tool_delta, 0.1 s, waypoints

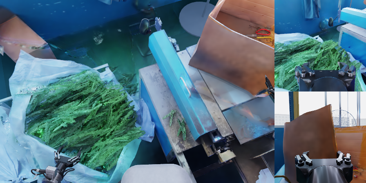R 636 940 518, -23 -5 97, 97 0 23, 77. L -339 1193 234, 16 58 80, 98 2 -21, 88. Camera 1213, 0 91 42, 100 0 0

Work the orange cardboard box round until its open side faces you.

R498463492503500500485
